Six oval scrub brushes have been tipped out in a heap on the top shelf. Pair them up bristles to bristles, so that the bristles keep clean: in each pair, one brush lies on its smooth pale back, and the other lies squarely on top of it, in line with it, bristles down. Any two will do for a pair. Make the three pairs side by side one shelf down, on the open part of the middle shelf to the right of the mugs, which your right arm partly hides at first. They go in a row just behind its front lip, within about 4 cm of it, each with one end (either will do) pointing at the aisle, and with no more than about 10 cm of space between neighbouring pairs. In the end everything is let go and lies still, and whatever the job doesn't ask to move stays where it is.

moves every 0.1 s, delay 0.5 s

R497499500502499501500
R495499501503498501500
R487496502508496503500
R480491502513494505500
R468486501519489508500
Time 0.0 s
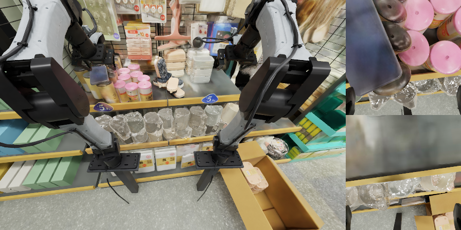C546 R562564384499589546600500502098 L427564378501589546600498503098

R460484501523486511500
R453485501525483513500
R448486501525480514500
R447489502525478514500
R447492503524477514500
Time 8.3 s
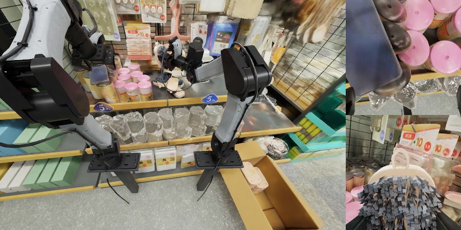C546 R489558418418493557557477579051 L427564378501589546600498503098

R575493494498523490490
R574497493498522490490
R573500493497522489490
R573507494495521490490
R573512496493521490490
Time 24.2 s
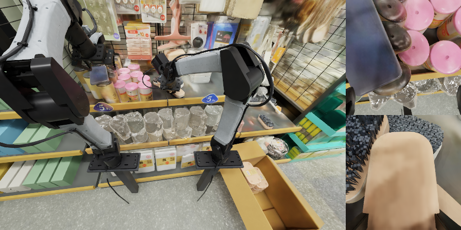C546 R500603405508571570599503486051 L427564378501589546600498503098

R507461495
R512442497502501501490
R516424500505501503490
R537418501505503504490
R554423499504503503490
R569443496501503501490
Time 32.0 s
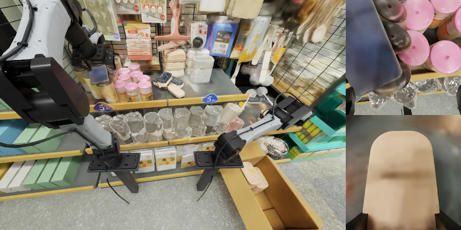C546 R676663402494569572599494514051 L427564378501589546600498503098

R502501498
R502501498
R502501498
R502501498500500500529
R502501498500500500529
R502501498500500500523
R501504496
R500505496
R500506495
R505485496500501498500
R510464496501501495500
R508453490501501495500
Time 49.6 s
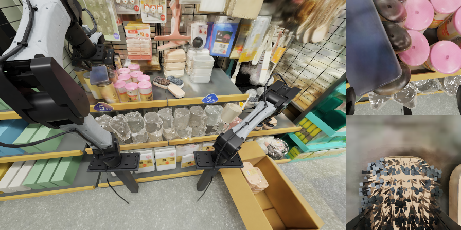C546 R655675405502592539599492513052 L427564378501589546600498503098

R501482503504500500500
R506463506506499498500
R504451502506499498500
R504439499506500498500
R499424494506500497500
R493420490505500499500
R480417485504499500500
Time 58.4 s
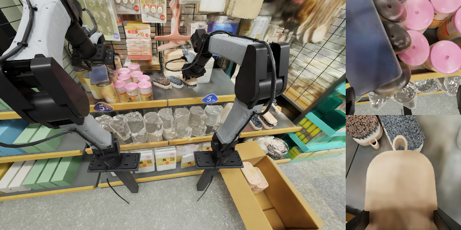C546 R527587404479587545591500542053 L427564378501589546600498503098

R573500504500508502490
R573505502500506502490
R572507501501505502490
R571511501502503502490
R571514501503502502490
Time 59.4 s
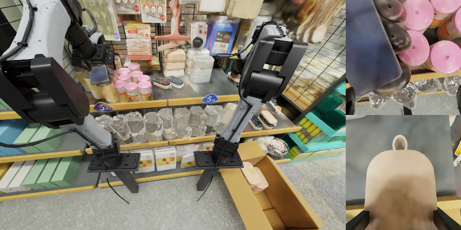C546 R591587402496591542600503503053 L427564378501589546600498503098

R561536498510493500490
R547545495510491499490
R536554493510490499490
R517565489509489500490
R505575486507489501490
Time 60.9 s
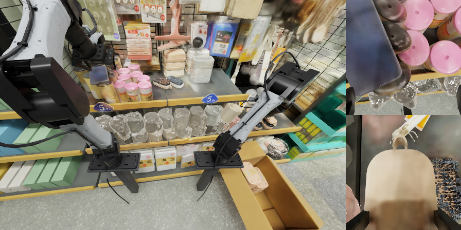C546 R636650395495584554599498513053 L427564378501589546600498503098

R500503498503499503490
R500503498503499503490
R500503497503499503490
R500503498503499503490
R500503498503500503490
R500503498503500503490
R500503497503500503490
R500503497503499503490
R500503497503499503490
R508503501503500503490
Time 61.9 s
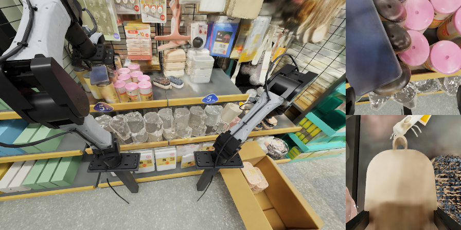C546 R636652395495584554599498513053 L427564378501589546600498503098

R516503504504500503490
R533502512505500501490
R547498518506500499490
R553499522507499498490
R552503521507499498490
R535513513506499499490
R520521506505499500490
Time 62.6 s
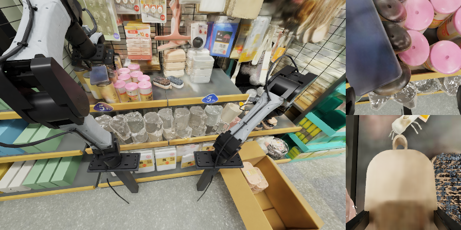C546 R638655396493584553599500513053 L427564378501589546600498503098

R509519502505498501490
R508513502505498501490
R509502502505499500490
R510498501505499499490
R509498501504499500490
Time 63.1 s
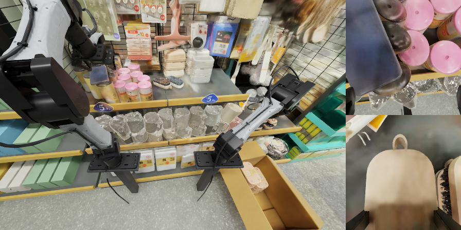C546 R654660403496583555599497512053 L427564378501589546600498503098

R508499500504499500490
R508498500504499500490
R507498500504500500490
R507498500504500500490
R507498499504500500490
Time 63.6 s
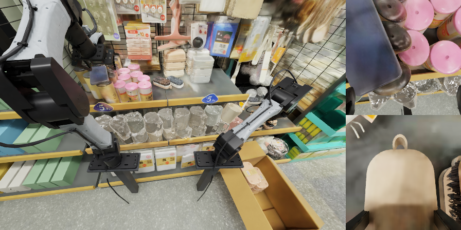C546 R654663403495583556599497513053 L427564378501589546600498503098

R506499499504499501490
R505499499503499501490
R506499499504499501490
R506499499504500501490
R506499499503500501490
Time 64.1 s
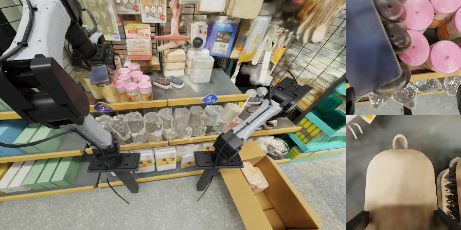C546 R654663403496582557599496513053 L427564378501589546600498503098

R506499498503499501490
R506499499504499501490
R506499499504499501490
R506499499504500501490
R506499499504500501490
R506499499504500501517
R505499498503499501517
R505499499503499501515
R505499499503499501500
R505499499503500501500
R506499499503500501500
R510481500505500499500
R514463501507499496500
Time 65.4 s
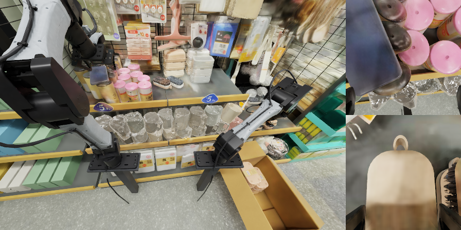C546 R655663403496582557599496513069 L427564378501589546600498503098

R513451496506499496500
R513439492507499496500
R510425486507499495500
R503421481506499496500
R485422477505500496500
R472423477505500496500
R458428477504500497500
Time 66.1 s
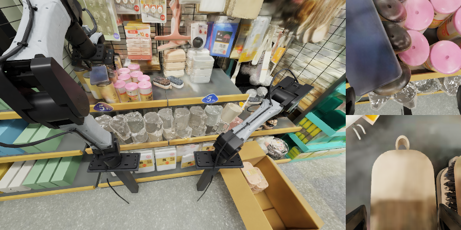C546 R655657402496582556599496513069 L427564378501589546600498503098

R453432479504500497500
R446440482503499498511
R440445487502499499511
R435450494501497499506
R433453497501496498500
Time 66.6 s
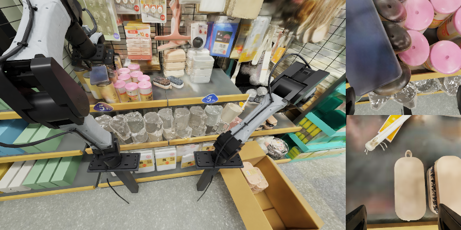C546 R647630393499581558599492512069 L427564378501589546600498503098

R433456499501495498500
R432459500500494499500
R432462501500493499500
R433464502501492499500
R433466503501490499500
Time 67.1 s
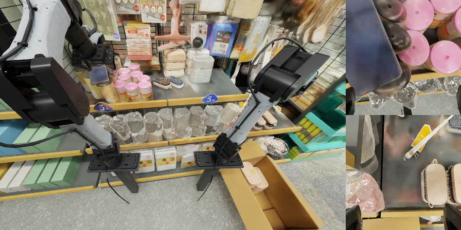C546 R621608388499581559598490516080 L427564378501589546600498503098

R433467505501488499500
R433469508500486500500
R435466511501486499500
R438467519501485499500
R439470523500485500500
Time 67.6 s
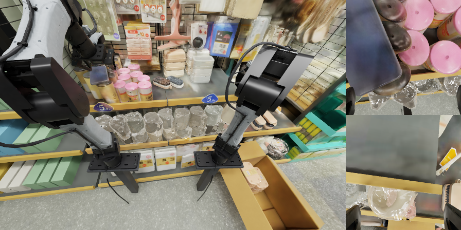C546 R591592390492581558594487531080 L427564378501589546600498503098

R439480530497485501500
R439491535493485501500
R440497539493487500500
R441495542494488500500
R442498545494490499500
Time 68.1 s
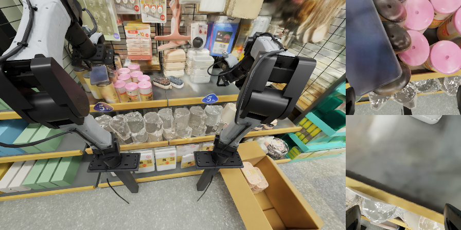C546 R561583395477583551582488556080 L427564378501589546600498503098

R443503548494491499500
R448513545495494499500
R454519542496496499500
R467522531497498499500
R476524524
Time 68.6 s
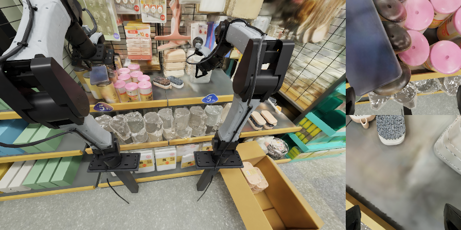C546 R533582411467588535566496575080 L427564378501589546600498503098

R487518516
R493512511
R497508505
R499509502
R499508501
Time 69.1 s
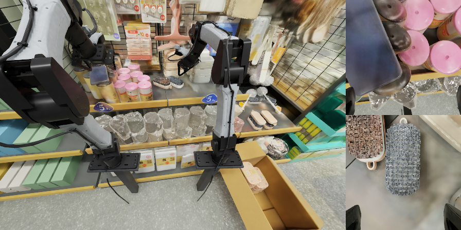C546 R514593425466591525559500580080 L427564378501589546600498503098

R499507501
R499507501
R499507501
R499507501
R499507501
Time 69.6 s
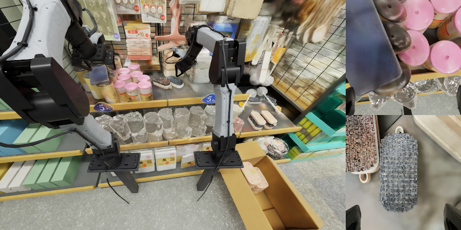C546 R513594428466590528560498580080 L427564378501589546600498503098

R500506501
R500504500
R500502500
R499502500
R500502500
R500502500
R500502500
R500502500
R500502500
R500502500
R500502500
R500502500
R498509500498500500500
R497516500
R495527500497500499500
R493533499496501499500
R493535499496501499500
R495533500497501499500
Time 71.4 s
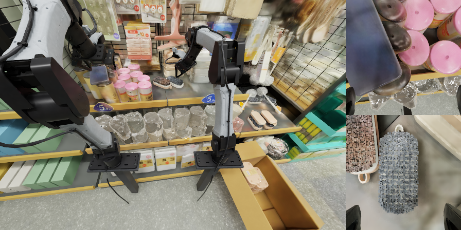C546 R513595428466590527560499580080 L427564378501589546600498503098

R497528500
R497523500
R497518500
R498515500
R499511500
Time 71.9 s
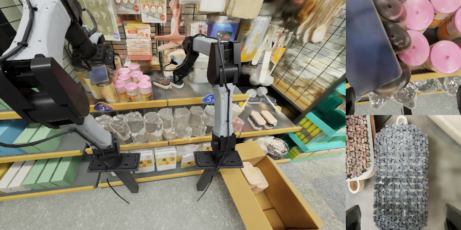C546 R510608429467591524561501580080 L427564378501589546600498503098

R499508500
R500505500
R500504500
R499496502501500500500
R499489505503500501500
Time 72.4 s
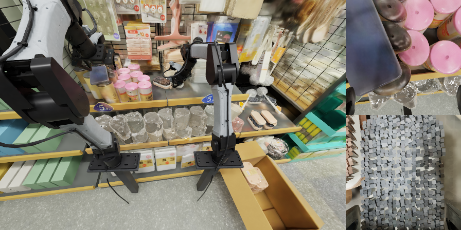C546 R509615429467591524561502579080 L427564378501589546600498503098

R499489505503500501500
R499489505503500501500
R499489504503500501500
R499489504503500501500
R499489505503500501500
R499490504
R499489504
R499489504
R499489504
R499489504
R499490504
R499490504
R499491504
R499491504
R499491504
R499492503
R499492503
R499493502
R499494502
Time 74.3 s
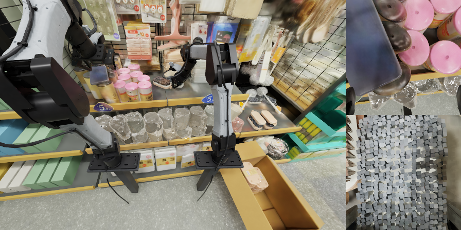C546 R509615429467591524561501579080 L427564378501589546600498503098

R500494501
R500494501
R500494501
R500494501
R500494501
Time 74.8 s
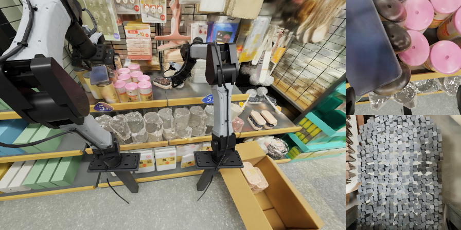C546 R509614430467591525561500579080 L427564378501589546600498503098

R499494501
R500495501
R500495501
R500496501
R500496501
R500496500
R500496500
R500496500
R500496500
R500496500
R500496500
R500496500
R500496500
R500496500501500500460
R500496500501500500460
R500496500501500500460
R500497500501500500460
R500496500501500500460
R500496500501500500460
R500481500503500501490
R500466500506500502490
R500453500506500502490
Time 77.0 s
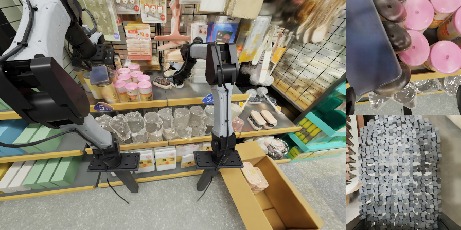C546 R509614430467591525561500579050 L427564378501589546600498503098

R500446500505500501490
R508443494504501501490
R516443487504502501490
R534447475506505501490
R548448468509507502490
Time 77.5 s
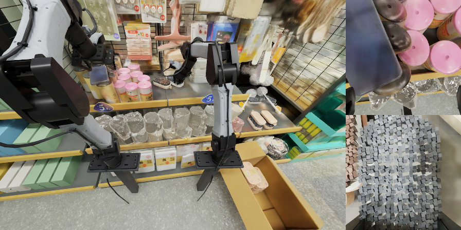C546 R509608430466590527561499579050 L427564378501589546600498503098

R562458459508510501490
R563470456506511500490
R563485456503512499490
R565494458501513499490
R569503461497515499490
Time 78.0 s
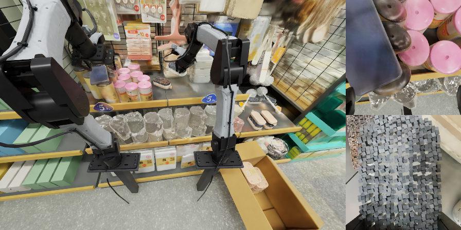C546 R516584422466587535564495577050 L427564378501589546600498503098

R570509464495516499490
R570518470493516500490
R569524473491516501490
R570533478488516504490
R569540481486515506490
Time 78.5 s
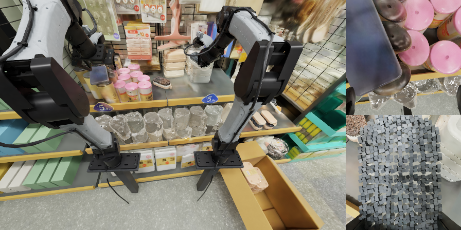C546 R544569404476583551579487560050 L427564378501589546600498503098

R569548486485513509490
R570556489483512511490
R570554489485511513490 L504500502500499500500
R569547490488509513490 L507499504499498499500
R569541492493507512490 L517498509499494498500
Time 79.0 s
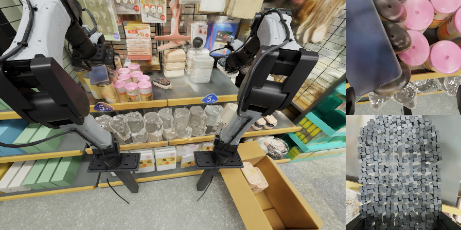C546 R576573393492587549593489535050 L427564378501589546600498503098

R568541494495506512490 L523497513499490497500
R566547494496505513490 L534496519499484496500
R565551494497504514490 L540494523500479495500
R561558495498502513490 L547496528501473494500
R558563497500501511490 L548497530503468494500
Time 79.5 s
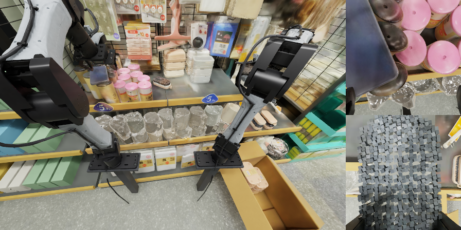C546 R607591387489594534599507514050 L430564379502589545600497503098

R543572501502499508490 L548500531505464494500
R530580504503498505490 L547502532507462494500
R504584510505496499490 L545506534509462494490
R478590510505495498490 L543510537510462495490
R459589506503495500490 L540516539511463495495
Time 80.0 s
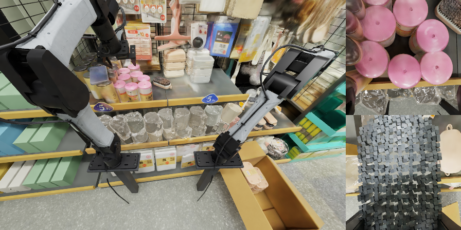C546 R636609384481594530598518504050 L452564388501590544598491517098

R454572510504494498490 L538520541513463496500
R463557511504495497490 L535525542513465497500
R470553506503497499490 L534528544514466497500
R478551500 L527534541512470499500
R479556495498500506490 L521538537510473501500
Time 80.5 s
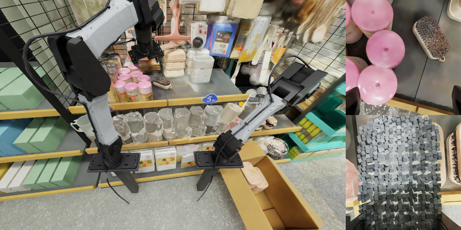C546 R643645388489593536599509508050 L475570401489588546585484551089

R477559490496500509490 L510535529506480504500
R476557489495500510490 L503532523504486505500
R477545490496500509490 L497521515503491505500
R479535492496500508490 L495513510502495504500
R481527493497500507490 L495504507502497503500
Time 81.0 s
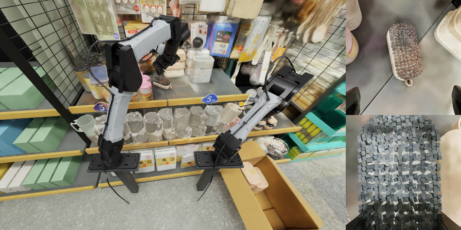C546 R639660395499590544599495513050 L491585417474584548561475575089

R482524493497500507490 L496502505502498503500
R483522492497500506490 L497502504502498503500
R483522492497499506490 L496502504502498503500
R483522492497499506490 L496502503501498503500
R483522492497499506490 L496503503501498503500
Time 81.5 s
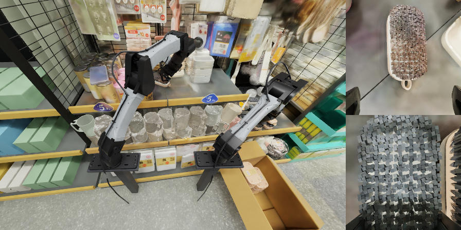C546 R637670394496590542599499513050 L493595422467583546554477581089

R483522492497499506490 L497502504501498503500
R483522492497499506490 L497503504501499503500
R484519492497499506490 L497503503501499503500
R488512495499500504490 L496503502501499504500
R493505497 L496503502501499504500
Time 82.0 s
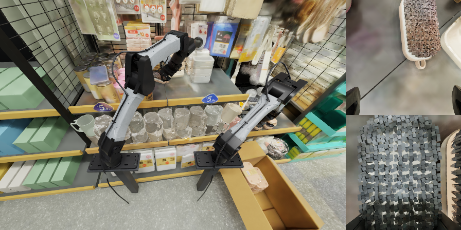C546 R637670394496590543599498513050 L493595422467582546553476581089

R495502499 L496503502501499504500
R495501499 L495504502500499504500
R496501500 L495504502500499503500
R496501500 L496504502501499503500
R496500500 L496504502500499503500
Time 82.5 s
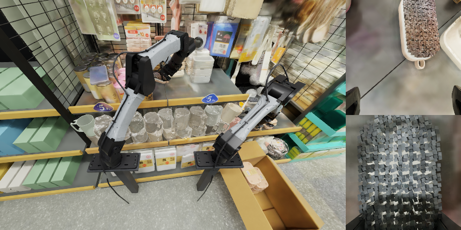C546 R634676393493591540599502513050 L493595422466582546553476581089

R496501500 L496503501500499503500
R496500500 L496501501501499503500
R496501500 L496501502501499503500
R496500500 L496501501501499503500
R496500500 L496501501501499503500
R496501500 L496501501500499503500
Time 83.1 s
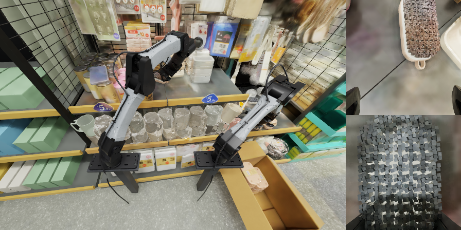C546 R633676392492591540599503513050 L493595422466582546553476581089

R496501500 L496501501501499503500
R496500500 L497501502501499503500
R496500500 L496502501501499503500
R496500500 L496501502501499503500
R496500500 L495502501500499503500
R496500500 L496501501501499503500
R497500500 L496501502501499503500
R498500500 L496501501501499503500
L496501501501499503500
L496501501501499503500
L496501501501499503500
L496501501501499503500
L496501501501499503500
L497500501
